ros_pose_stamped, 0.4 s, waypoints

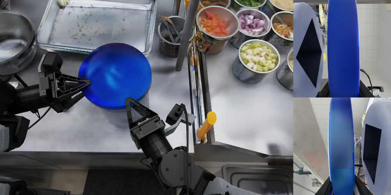R 233 18 197, 81 59 2, 2 2 -100, 24. L 272 132 196, 35 -94 2, -2 1 100, 24. Camera 44 -37 667, 41 4 -91, 11 -99 0
right_pose: {position: {x: 0.2334, y: 0.0180, z: 0.1969}, orientation: {x: -0.622, y: 0.319, z: -0.322, w: 0.639}}
right_gripper: {position: 0.0238}
left_pose: {position: {x: 0.2720, y: 0.1321, z: 0.1965}, orientation: {x: 0.690, y: 0.119, z: 0.133, w: 0.701}}
left_gripper: {position: 0.0239}

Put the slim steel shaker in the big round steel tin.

right_pose: {position: {x: 0.2345, y: 0.0178, z: 0.1976}, orientation: {x: -0.620, y: 0.323, z: -0.320, w: 0.639}}
right_gripper: {position: 0.0152}
left_pose: {position: {x: 0.2696, y: 0.1305, z: 0.1965}, orientation: {x: 0.691, y: 0.116, z: 0.129, w: 0.702}}
left_gripper: {position: 0.0420}
